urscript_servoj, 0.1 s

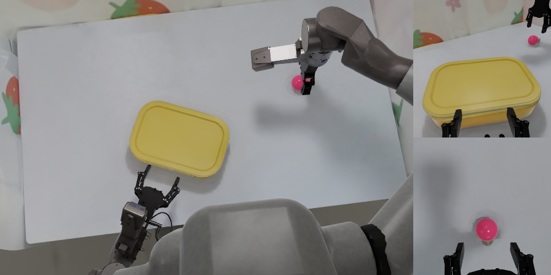R joints 85 57 -101 -99 6 51 71, 399 -281 82, -2 -7 -100, 99 -17 -1, 70. L joints 69 16 1 -128 2 -16 -19, 215 123 82, 79 -54 -29, -57 -83 0, 70. Camera 110 32 1080, 18 -4 -98, -20 -98 0
servoj([1.4753, 0.9943, -1.7633, -1.7268, 0.1044, 0.8816, 1.2467]) # right
rq_move(0) # right
servoj([1.2070, 0.2791, 0.0128, -2.2345, 0.0342, -0.2780, -0.3326]) # left
rq_move(1) # left

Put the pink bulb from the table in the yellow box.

servoj([1.4798, 0.9957, -1.7650, -1.7285, 0.1065, 0.8798, 1.2461]) # right
servoj([1.2229, 0.3010, -0.0090, -2.2573, 0.0122, -0.2734, -0.3544]) # left
rq_move(0) # left
